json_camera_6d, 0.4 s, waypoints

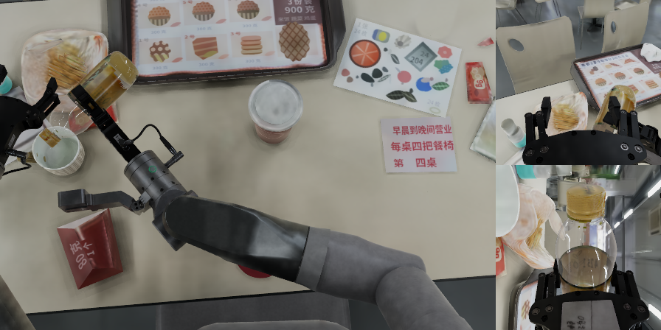R -259 -100 995, -65 -71 26, -5 -31 -95, 55. L -322 -120 891, 23 -84 48, 97 24 -4, 70. Camera 1078, 0 -25 -97
{"right": {"position": [-0.259, -0.100, 0.995], "rotation": [-0.755, 0.634, -0.166, -0.049, -0.307, -0.950], "gripper": 0.055}, "left": {"position": [-0.322, -0.120, 0.891], "rotation": [0.080, -0.480, -0.874, 0.971, 0.237, -0.042], "gripper": 0.070}}

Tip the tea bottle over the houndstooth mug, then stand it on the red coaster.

{"right": {"position": [-0.225, -0.076, 0.979], "rotation": [-0.701, 0.555, -0.448, 0.156, -0.493, -0.856], "gripper": 0.044}, "left": {"position": [-0.322, -0.120, 0.891], "rotation": [0.080, -0.480, -0.874, 0.971, 0.237, -0.042], "gripper": 0.070}}
